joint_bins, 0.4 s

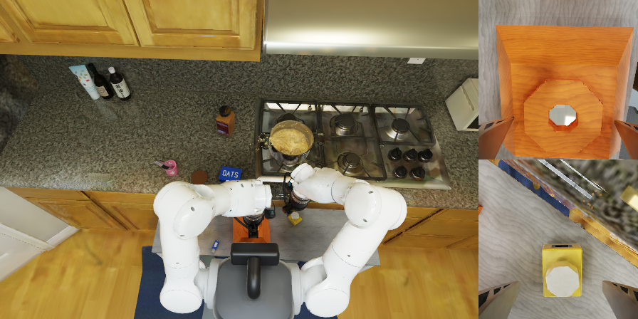R joints 59 -71 -79 -117 138 39 3, 344 -193 9, 0 0 -100, 56 -83 0, 63. L joints -66 -94 49 -120 -118 34 -27, 259 -3 34, 0 0 -100, -100 -3 0, 83. Camera -99 27 1172, 51 2 -86, 2 -100 -1

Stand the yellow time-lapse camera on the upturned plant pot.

128 132 122 120 124 121 125 191 119 135 126 129 133 135 114 254
